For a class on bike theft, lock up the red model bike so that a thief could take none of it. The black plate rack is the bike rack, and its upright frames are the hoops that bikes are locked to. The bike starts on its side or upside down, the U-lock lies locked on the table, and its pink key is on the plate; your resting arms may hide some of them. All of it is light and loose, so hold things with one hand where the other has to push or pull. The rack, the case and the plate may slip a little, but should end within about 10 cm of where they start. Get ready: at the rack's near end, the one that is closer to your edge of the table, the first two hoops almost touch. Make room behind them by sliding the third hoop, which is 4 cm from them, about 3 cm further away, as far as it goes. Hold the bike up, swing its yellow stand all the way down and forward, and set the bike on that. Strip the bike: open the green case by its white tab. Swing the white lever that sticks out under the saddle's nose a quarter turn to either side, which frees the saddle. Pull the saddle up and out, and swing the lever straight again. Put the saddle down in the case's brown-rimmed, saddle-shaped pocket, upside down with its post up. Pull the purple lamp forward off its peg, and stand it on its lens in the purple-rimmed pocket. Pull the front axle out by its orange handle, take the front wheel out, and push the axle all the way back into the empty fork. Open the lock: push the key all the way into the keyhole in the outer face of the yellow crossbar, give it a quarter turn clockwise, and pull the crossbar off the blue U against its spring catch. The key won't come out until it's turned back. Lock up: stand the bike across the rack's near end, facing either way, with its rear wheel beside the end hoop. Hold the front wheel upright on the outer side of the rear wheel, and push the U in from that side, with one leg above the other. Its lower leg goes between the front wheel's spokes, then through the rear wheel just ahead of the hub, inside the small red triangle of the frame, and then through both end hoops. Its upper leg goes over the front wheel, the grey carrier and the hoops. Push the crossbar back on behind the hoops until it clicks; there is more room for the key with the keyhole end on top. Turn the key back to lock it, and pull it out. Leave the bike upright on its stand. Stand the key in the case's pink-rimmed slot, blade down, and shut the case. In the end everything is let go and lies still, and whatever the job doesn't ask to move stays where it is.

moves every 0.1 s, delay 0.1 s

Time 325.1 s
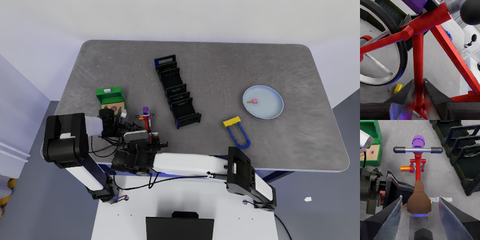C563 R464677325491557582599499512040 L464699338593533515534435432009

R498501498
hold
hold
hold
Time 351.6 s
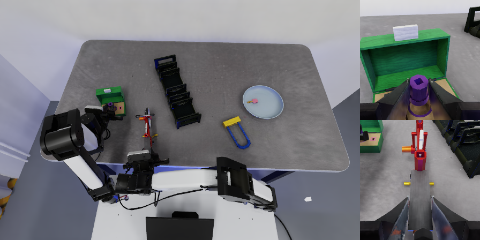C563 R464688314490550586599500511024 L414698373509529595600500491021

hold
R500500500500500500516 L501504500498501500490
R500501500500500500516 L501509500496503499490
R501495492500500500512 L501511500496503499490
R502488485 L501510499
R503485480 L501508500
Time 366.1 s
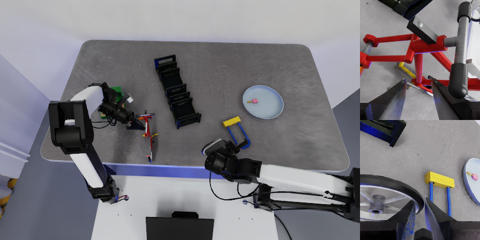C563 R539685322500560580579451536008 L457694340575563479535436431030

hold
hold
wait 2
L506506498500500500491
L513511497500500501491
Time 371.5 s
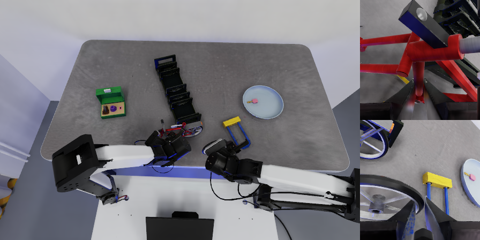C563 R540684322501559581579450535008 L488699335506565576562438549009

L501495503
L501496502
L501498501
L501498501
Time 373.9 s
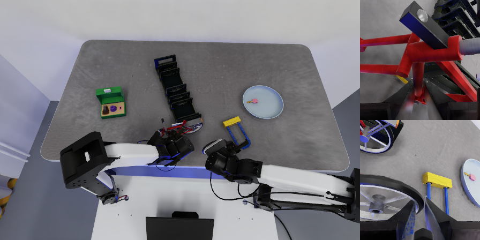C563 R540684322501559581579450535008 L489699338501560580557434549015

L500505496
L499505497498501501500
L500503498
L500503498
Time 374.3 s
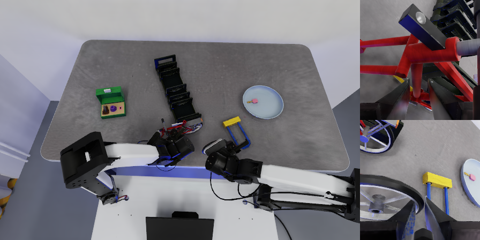C563 R540684322501559581579450535008 L489699338501560580558434548021

L498489483499503501500
L497476467499505503500
R492504508 L488472471501515509500
R485509516 L478476484502524515500
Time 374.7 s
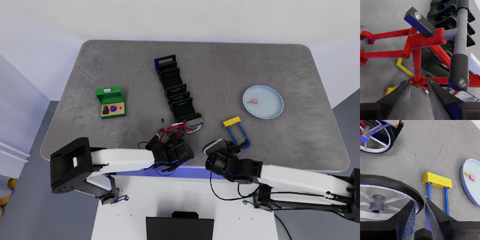C563 R540685322501559581579450535008 L489693331506561579562436545021

R480511520 L483478496503531518500
R478510520 L491479503503534519500
R477509521 L497478509504535519500
R477509521 L499477511504536519500
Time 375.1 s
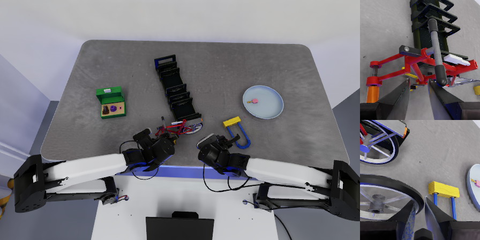C563 R534689329503558581578448534008 L482684329522561576585449516021

R477510521 L503476513504536519500
R477510521 L505474515504537518500
R478510521 L507475517504537517500
R478509520 L509476519504537517500
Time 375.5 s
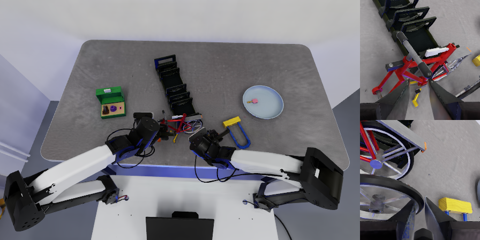C563 R526694339503559581578448535008 L482674337540567563592472471021

R485506512 L512477522504536517500
R493502505 L514477524504536517500
R497500501 L520477531503536517500
R497501501 L524477536503536517500
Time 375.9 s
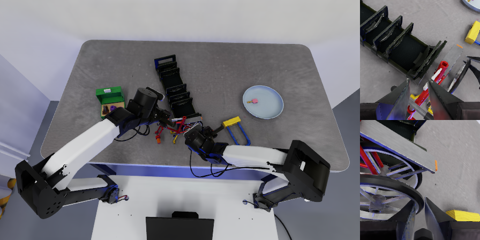C563 R523695341502558581579449535008 L486667346547575547578490438021

R497501501 L516486522502524510500
R497501501 L505496504501511504500
L501498497500504500500
L503496500
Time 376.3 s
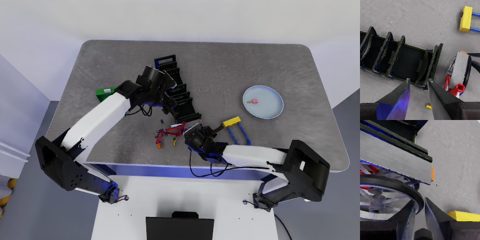C563 R522696342501559581579449535008 L490664353547580536561500421021

L503495501
L503495501
L503496501
L502497501
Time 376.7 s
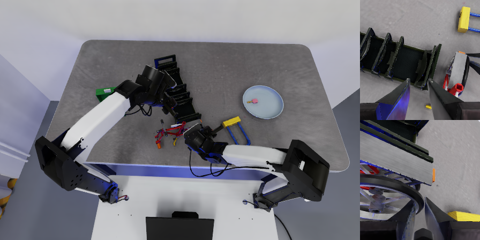C563 R522696342501559581579450536008 L491664353548580536560499420021

L502498501
hold
hold
hold
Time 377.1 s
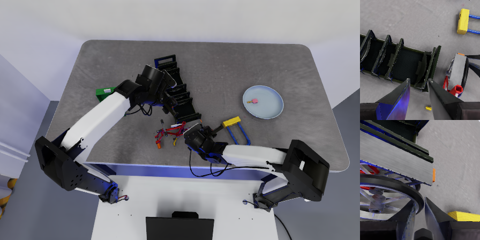C563 R522696342501559581579450536008 L491663354549579536560499420021

hold
R498501500500501499493
R495503500500502498493
R497503500
hold
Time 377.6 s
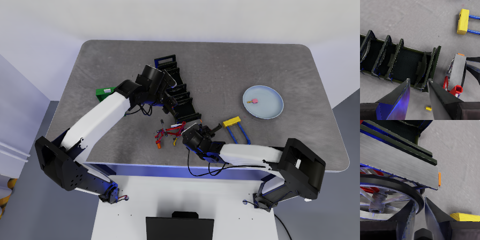C563 R520696342502559580578449535008 L491663354549579536560499420021

R503499500
R502499500
R502499499
hold
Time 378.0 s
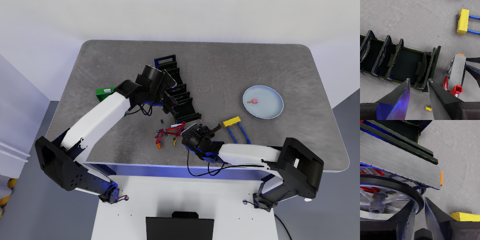C563 R521697342503559581578449535008 L491663353549579536560499420021

hold
hold
hold
L485498480501503500540
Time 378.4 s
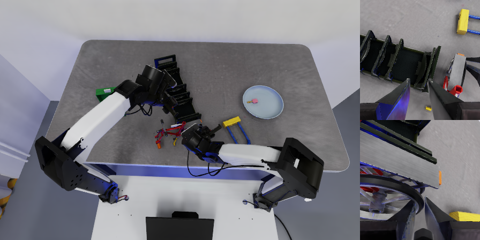C563 R521696342504559581578448534008 L491663353549579536560499420021

L471496461501505500540
L464504452500508500540
L464516451499510500522
L467531454499511500509
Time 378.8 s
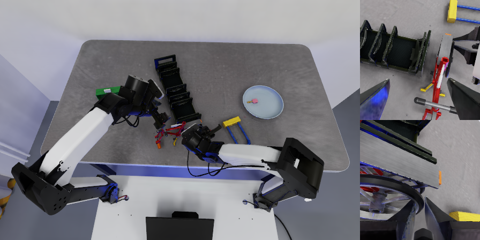C563 R521696342504559581578448534008 L479664338553578533553500415075

L471538458500512500500
L478547468501513500500
L484552475501513499500
L495556491502512499500
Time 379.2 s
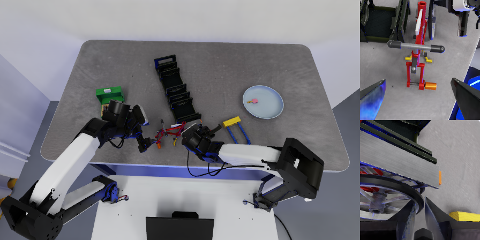C563 R521696342504559581578448534008 L469678325557578526542499409076

L503557503502511498500
L504533507503507498500
L503508504503503498500
L502498501
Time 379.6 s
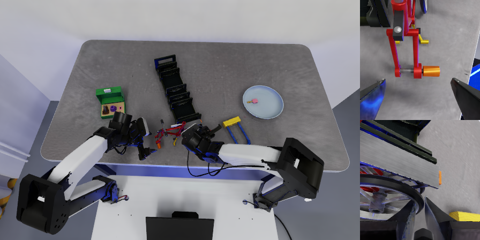C563 R521696342504559581578448534008 L469695325561577521532500405076

hold
L500501498
L500501498
L500501498
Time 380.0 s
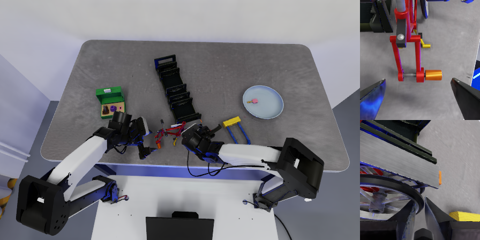C563 R521696342504559581578448534008 L469695325561576521532501405076

L500501498
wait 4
L505507501
L510513503
L512516506
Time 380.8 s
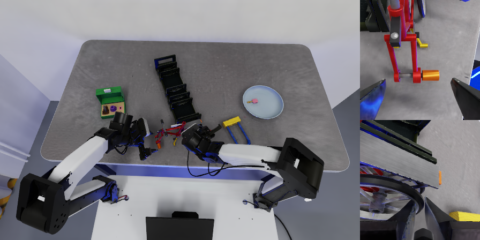C563 R521696342504559581578448534008 L471698324562577519530499405076

L511515508
L506508507
L502502506
L500500504
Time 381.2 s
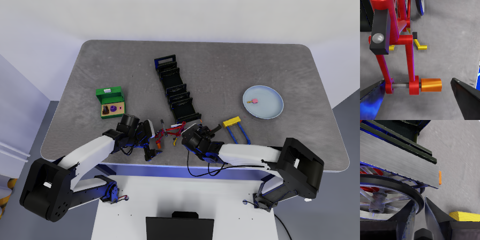C563 R521696342504559581578448534008 L474702325562576519531499405076

L500500503
L499500503
L499501503
L500500502
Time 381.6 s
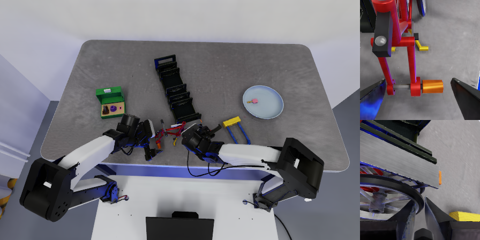C563 R521696342504559581578448534008 L474702326561576519531499405076

hold
hold
hold
L500500500500500501468
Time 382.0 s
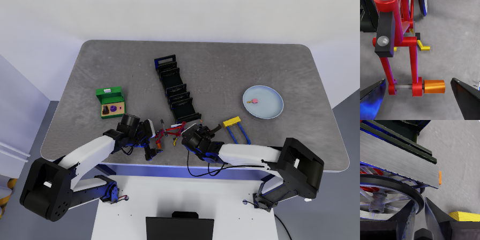C563 R521696342504559581578448534008 L474702326561577520532500405076

L500500500500500501468
L500500500500500500482
L500500500500501500487
L500499500500501500487
